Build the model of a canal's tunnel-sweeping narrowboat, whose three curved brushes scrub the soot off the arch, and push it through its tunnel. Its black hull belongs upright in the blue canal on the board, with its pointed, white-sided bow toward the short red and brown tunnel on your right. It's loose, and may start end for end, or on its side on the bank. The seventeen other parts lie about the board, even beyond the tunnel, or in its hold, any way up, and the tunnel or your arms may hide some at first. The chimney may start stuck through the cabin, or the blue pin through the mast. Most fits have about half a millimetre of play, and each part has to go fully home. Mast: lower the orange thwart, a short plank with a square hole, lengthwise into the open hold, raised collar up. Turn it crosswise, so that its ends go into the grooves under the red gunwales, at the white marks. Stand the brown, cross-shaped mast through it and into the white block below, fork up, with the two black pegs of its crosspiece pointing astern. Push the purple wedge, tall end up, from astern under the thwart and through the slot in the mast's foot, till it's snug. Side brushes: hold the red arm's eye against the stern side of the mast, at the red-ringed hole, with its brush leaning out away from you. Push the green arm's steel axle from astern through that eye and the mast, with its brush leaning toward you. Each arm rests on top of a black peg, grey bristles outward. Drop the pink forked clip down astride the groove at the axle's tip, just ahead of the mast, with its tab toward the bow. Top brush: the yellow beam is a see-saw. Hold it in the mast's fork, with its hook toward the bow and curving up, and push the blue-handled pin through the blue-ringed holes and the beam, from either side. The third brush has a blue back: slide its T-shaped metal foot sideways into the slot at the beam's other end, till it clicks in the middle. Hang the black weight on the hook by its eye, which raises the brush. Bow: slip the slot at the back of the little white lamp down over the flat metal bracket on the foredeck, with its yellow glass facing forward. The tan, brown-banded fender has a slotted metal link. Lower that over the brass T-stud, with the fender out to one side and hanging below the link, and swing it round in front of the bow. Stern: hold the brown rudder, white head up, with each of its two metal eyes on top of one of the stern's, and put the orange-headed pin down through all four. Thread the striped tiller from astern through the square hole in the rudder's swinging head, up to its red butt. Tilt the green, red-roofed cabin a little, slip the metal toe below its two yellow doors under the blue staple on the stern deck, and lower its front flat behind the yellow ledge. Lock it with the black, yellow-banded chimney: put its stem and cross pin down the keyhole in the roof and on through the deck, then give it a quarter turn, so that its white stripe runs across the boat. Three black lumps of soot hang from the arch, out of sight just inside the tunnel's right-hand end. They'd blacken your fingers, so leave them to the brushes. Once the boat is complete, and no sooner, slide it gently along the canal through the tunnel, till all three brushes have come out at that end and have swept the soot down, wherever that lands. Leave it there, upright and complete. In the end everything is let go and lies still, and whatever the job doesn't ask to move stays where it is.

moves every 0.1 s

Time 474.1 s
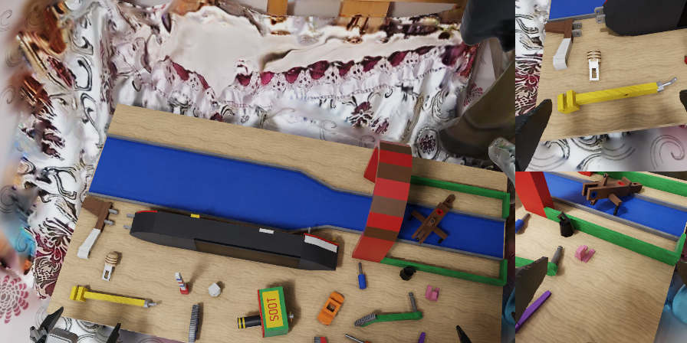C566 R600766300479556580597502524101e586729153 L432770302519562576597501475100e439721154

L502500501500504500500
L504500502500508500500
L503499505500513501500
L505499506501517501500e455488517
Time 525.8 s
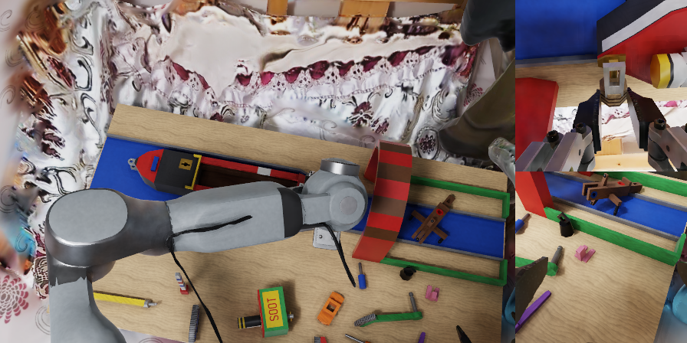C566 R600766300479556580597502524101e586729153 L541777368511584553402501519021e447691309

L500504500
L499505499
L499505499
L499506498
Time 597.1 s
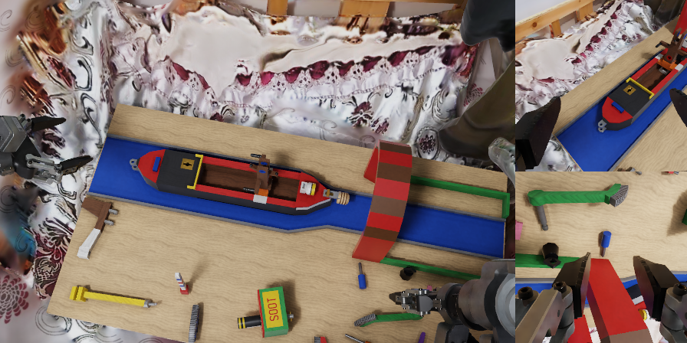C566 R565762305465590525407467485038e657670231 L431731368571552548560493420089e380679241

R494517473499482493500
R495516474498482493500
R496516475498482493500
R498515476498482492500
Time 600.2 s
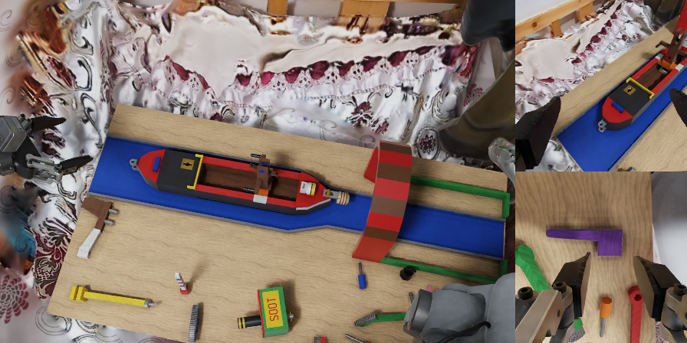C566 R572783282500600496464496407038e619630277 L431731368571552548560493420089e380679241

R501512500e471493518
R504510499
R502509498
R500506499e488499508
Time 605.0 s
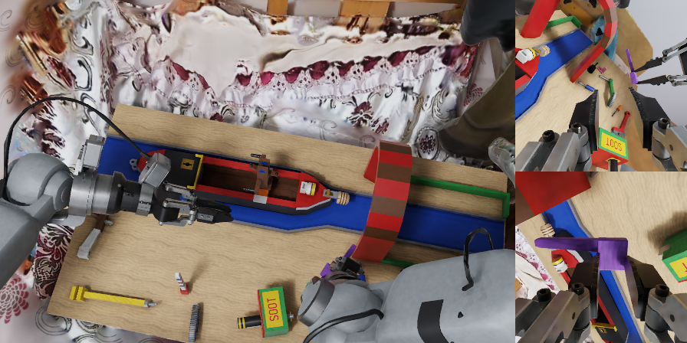C566 R533749315500589545445538426023e588612276 L496738334594531489515430430025e387688262

R480488517506502501490e501514516 L523502488494504496500
R477488517507503502490 L526503488492505495500
R475486520508503502490 L529504486491506495500
R484491513505502500490e498513515 L517503492494503497500
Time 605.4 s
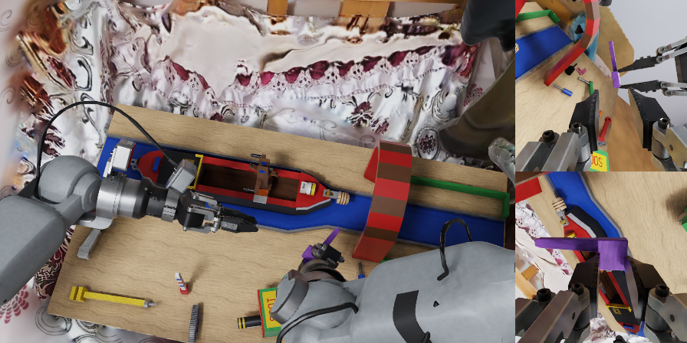C566 R526744322501585553441544432023e585615281 L506739330595524480506423436025e391691268

R488493510504501500490e506518517 L514503494495503498500
R489496505502501502490 L514502495495503497500e508499513
R491495505503501501490 L514502495496502497500e508497514
R493495505503501500490e503513511 L509503497497502499500
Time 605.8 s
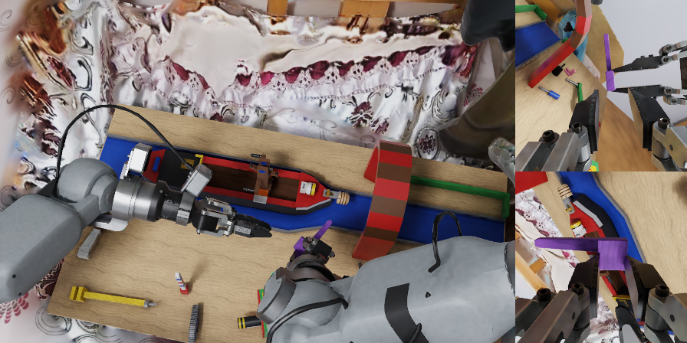C566 R523742324502582557440546435023e586619285 L511740328595519476501419441025e394691273

R494497504e508518514 L508501498
R495500502 L507500499
R497499502 L506500499
R499498501 L507500497
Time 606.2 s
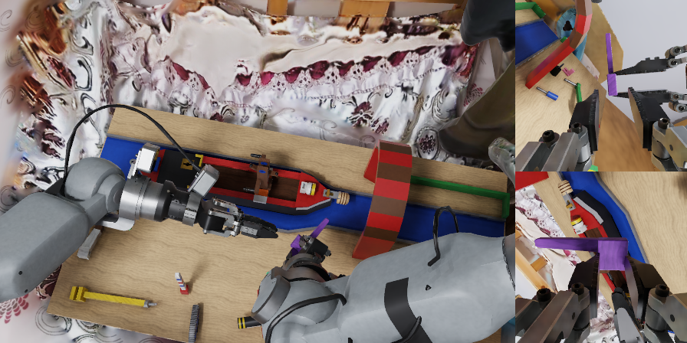C566 R521742325502582557440546435023e588623288 L514740328595518475500419442025e395691274

R499498501e510515509 L507500497e503492506
R499498501e512518510 L507499497e503490507
R498501499 L504500498
L502499499
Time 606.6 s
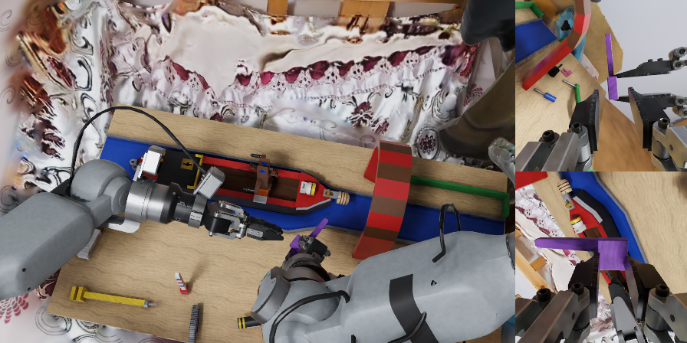C566 R521742325501582557440546435023e590627290 L516741327595518475500419442025e396689276

R501499502
hold
hold
hold
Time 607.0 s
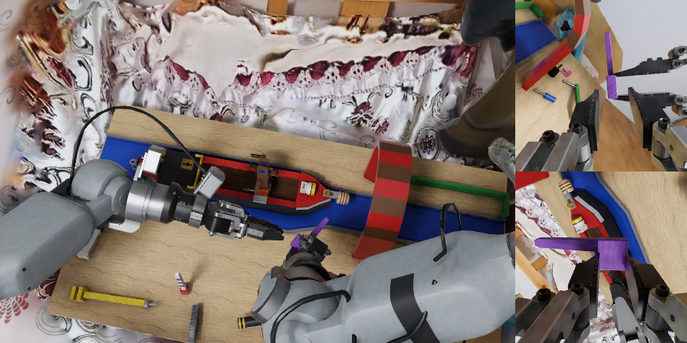C566 R521742325502582557440547435023e591627290 L516740327595518475500419442025e396689276

hold
hold
hold
L504501498
L508502496
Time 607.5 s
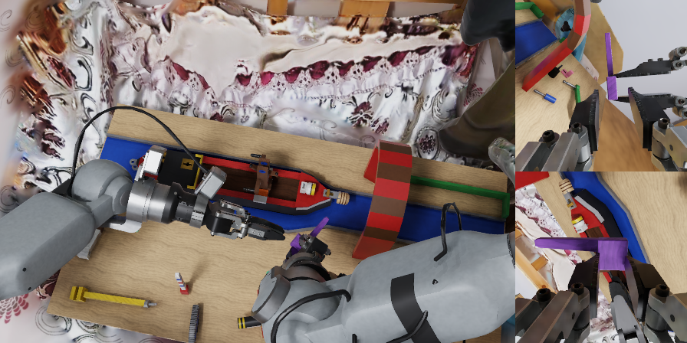C566 R521742325502582557440547435023e591627290 L517741327595518475500419442025e396689276

L511503495
L511503495
L510502496
L508501497e503495505
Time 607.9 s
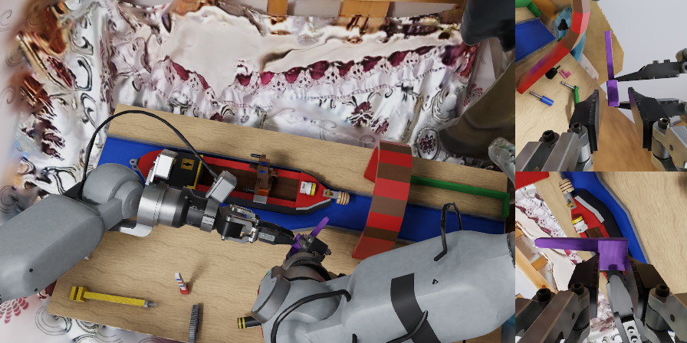C566 R521742325502582557440547435023e591627290 L521741325595518475500419442025e397690277

L505501498499500500500e503493505
L504502498
L505502498
L506501498
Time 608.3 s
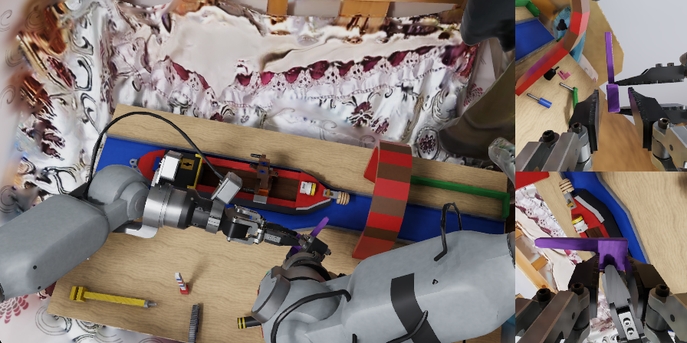C566 R521742325502582557440547435023e591627290 L523742325595518475500418442025e398688279

L506501498
L503501498500500500475
L501501498500500500475
L500501500500500500485e501496502
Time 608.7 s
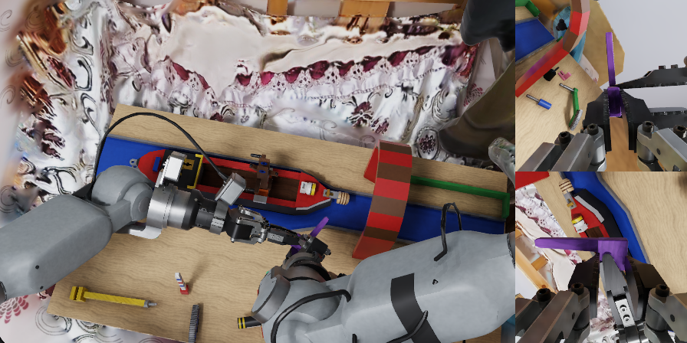C566 R521742325502582557440547435023e591627290 L524742325595519475501418442009e398688279

L500500499500500499492e501496502
L499500499500500500492
L499500499500500500492
hold
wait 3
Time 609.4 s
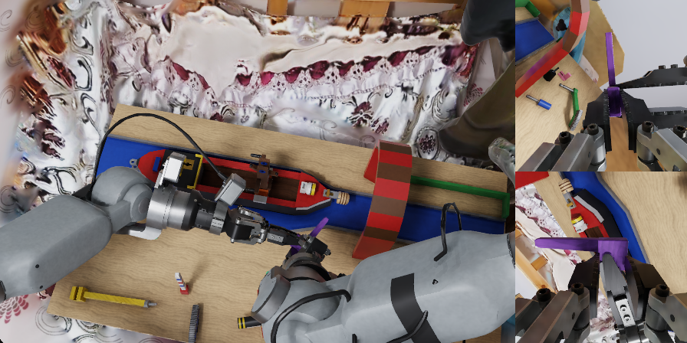C566 R521742325501582557440546435023e591627290 L524742325595518475501419442009e398688280

R500500500501501500515
R500500500501501500515
R500500500500500500513
hold
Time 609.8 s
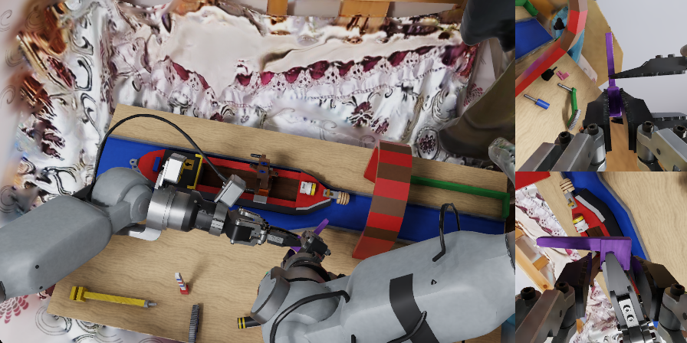C566 R521742325502582558439547436036e590627290 L524742324595518475500418442009e398687280

hold
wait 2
R500497497
R499493494
R499487491
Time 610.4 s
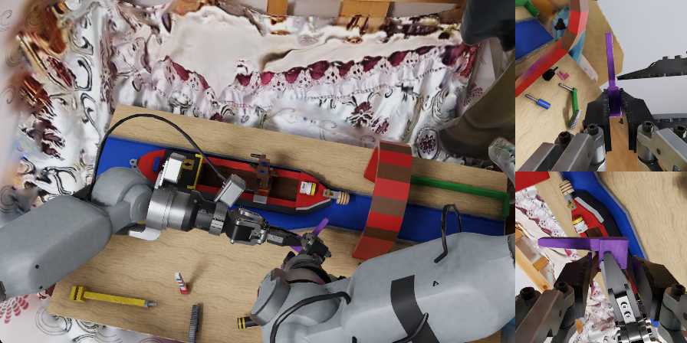C566 R521740324502582557439546436036e591626289 L524742324595518475500418442009e398687280

R499483489
R499485490
R498487493
R499493496
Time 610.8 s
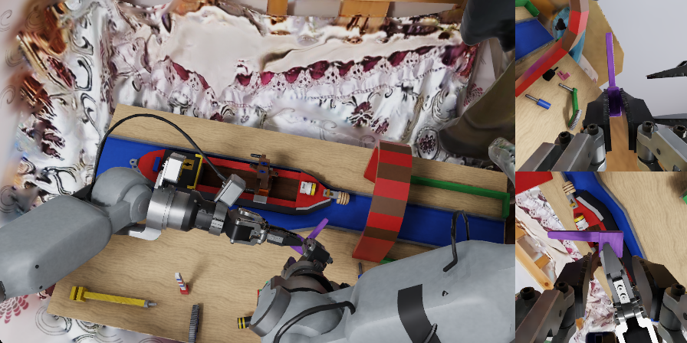C566 R521735320502582557439546436036e591623287 L524742324595518475500418442009e398687280

R499496499
hold
hold
L491498497502501501492
L482496495504502502492
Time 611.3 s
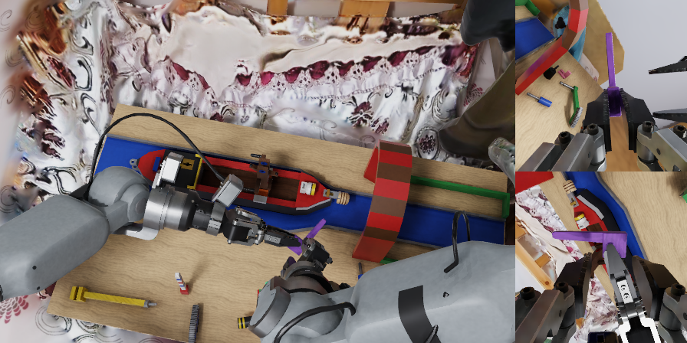C566 R521735320502582558439547436036e591623286 L522742324595520475501420440009e397686278

L472494493506504504492
L468494491507505506492
L466493493508505506492
R501503505498498500500 L465494496509505506492
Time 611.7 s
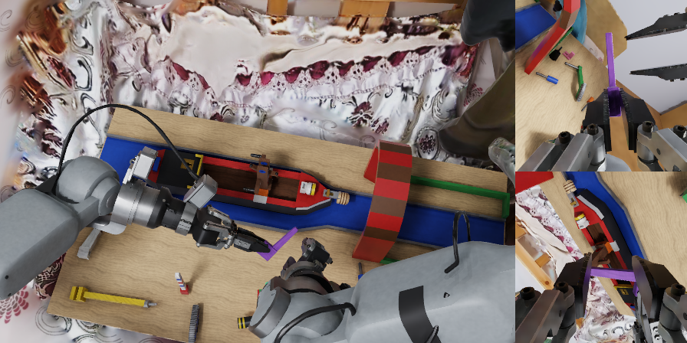C566 R521735320501582557440546435036e592623286 L508740321591531471503427432009e392681272

R501507510496496501500 L464496499509505506492
R501509513495497502500 L465496501509505506492
R503513521494495502500 L466499506509505506492
R504515530493493502500 L468500510510505506492
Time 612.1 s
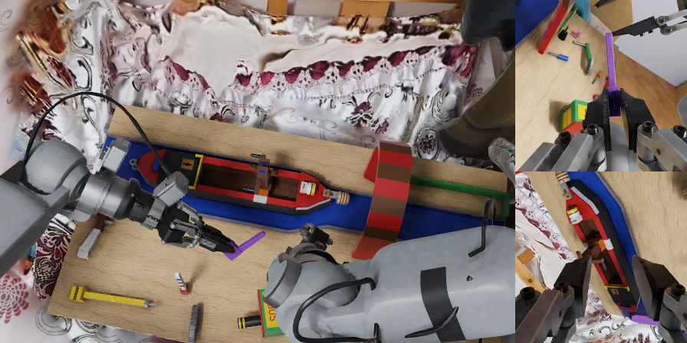C566 R520738327495586551446540426036e600628287 L494739321585543468503437423009e390676268

R507517532492495502500e519514501 L470501511509505507492
R505517532492495502493e510508500 L473502513509505506492
R507515536493495501493 L475504516510505506492
R508515537493495501495 L476506517509505507492
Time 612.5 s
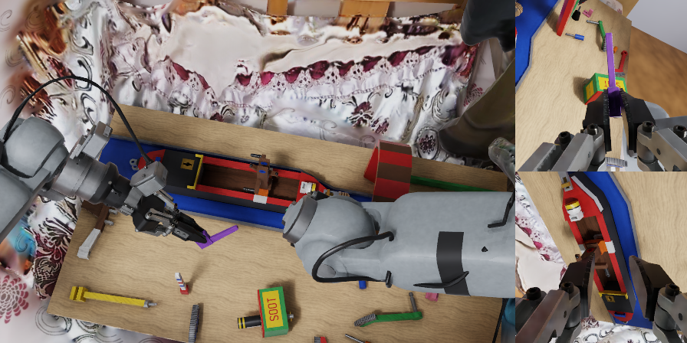C566 R521745339488591540453530417031e606634289 L483741326577555469502448415009e390674269

R507517535493495501494e490495502 L479506519509505507492
R508516537495495501495 L482508521509505506492
R508516538495496501500 L484509521509505506492
R507520535493496501500e482502510 L487512523509505507492
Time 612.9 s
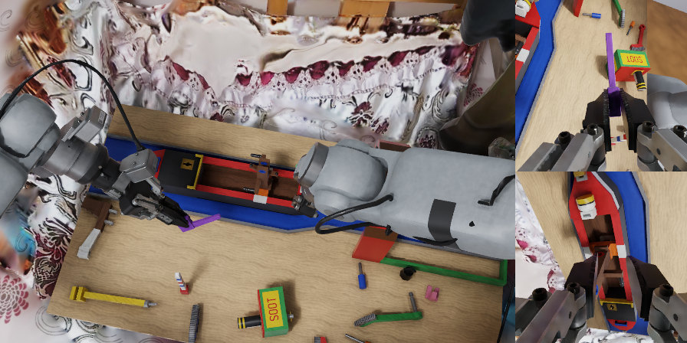C566 R522752352483594530460521411026e603635291 L475744335569566471500460408009e393671273

R505520535493494501500e473498511 L491513524509505507492
R508519537494494501500 L493514524509506507492
R507522535494494501500 L496517526510506507492e516492519
R504527531493493501500e471516518 L500519528510505507492e518492521
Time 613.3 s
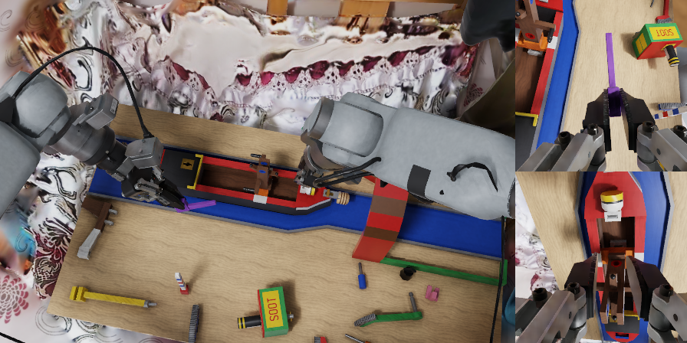C566 R523760363478596517470510405026e594638296 L473750345560576476496473404009e398669280

R502526528493493501500e469518518 L501520526509505507492
R504523522495495500500 L505521525508505507492
R501522515496496501500 L510523525508505507492
R497523509495495501500 L513525524508506506492
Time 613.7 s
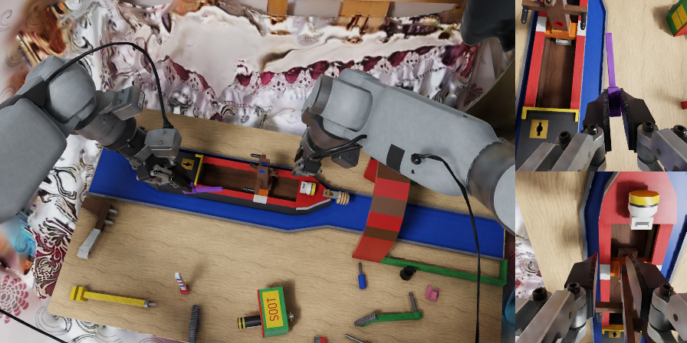C566 R522769370475597507479502402026e585645302 L476758356551584483491485402009e405669288

R499515506497497500500 L507516513505504504492
R500510505 L509516512504503504492
R499508502e505512503 L514521517506503505492
R498511500e506514504 L520523517506505505492
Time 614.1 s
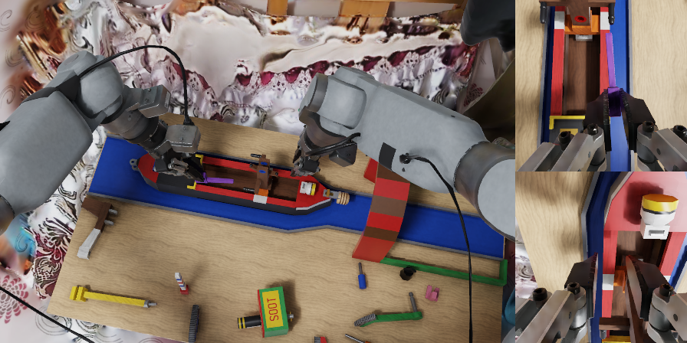C566 R522773371476597506480501402026e583650304 L481765364545589488487493401009e411670293

R497507500 L512517509503503503492
R499503501 L510514508503502502492
L509514508503502503492
L511513506502502503492
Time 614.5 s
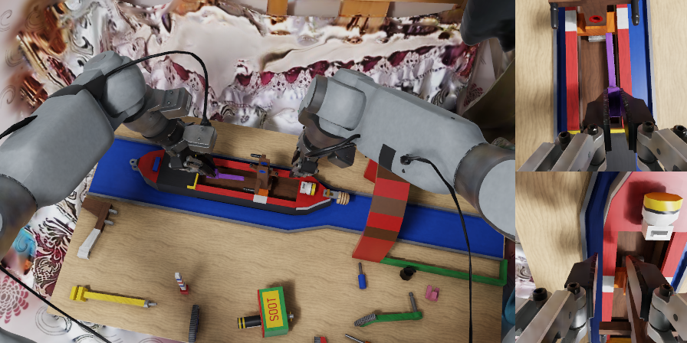C566 R521774371475597506480501402026e584652304 L485770368541591491484497401009e416671297

L509511505502502502492
Re505505501 L506510504
Re505505501 L505508502501501501492
L503508501
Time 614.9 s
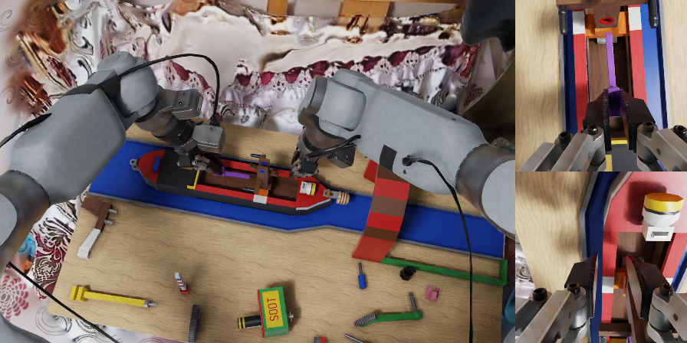C566 R521775371475597505480500402026e585653304 L488772370540592493483500401009e419672299

L502508499
L502509499
L502509499500501501492
L502508500
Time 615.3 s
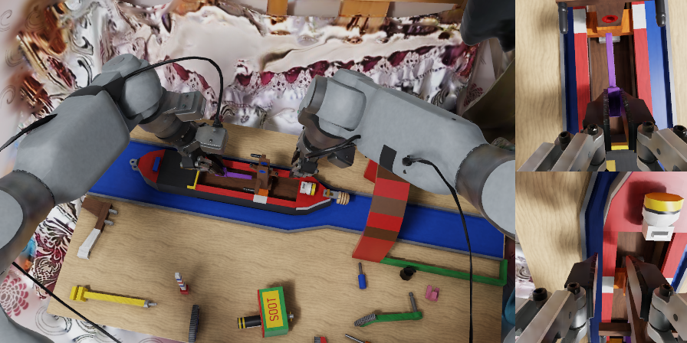C566 R521775371475597505480501402026e585653304 L489774371539592493482500402009e420673300

L502506499
L500504498
L500503498
L500502498
L500502498
L500502498
L500502498
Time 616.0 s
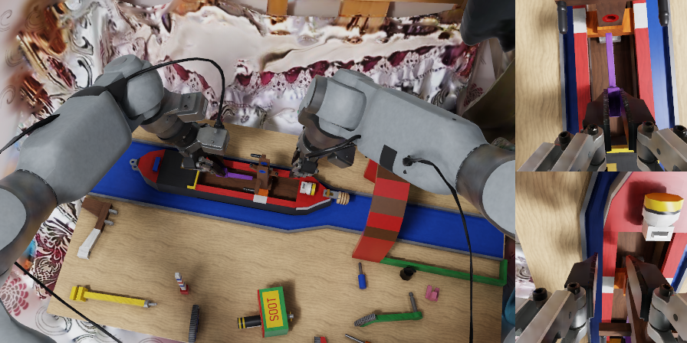C566 R521775371475597505480501402026e585653304 L489775371539592493482500402010e421673300

L500502498
hold
hold
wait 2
R499504500
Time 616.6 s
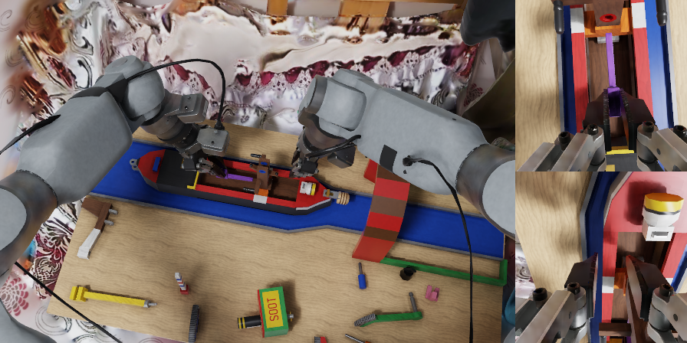C566 R521775371475597505480500402026e585654305 L489776370539592493482500402010e421674300

R498509501
R497512501
R496512501
R496510501
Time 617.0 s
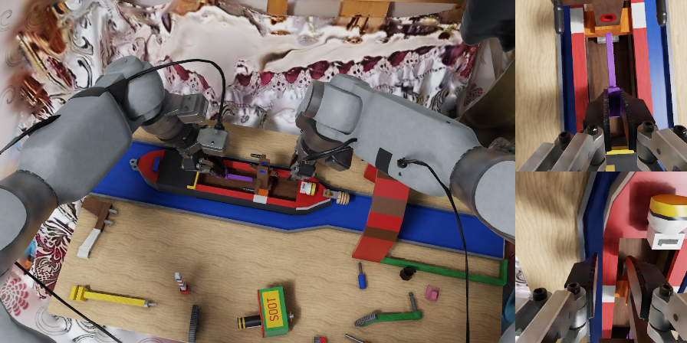C566 R520779372475597505480500402026e584656305 L489776370539592493482500402010e421674300

R497508501
R498505501
R498505501
R498506501e503509501
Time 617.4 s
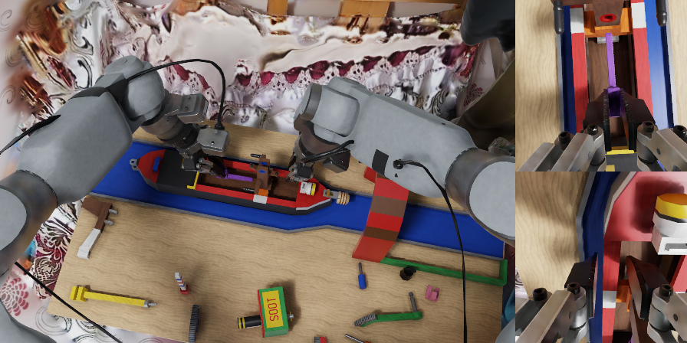C566 R520781372476597505480500402026e584658306 L489776370539592493482500402010e421674300

R498507501e503510502
R497506500
R498503500500500500474
R499501501500500500474
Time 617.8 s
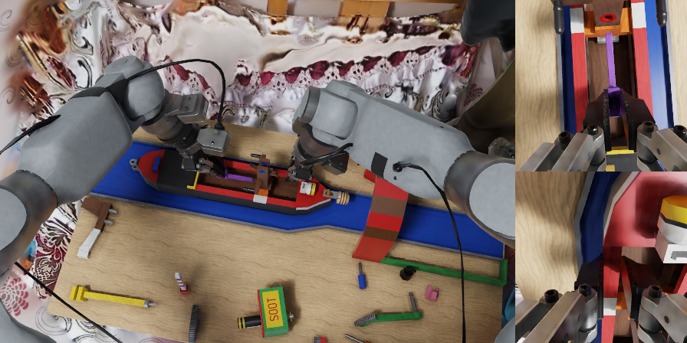C566 R519783372475597505480500402015e584661306 L489776370539592493482500402010e421674300

R499499501500500500484
R498499500500500500488
R498500500500500500488
R499500500500500500488
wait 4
L500502500
L501505500
L501510500
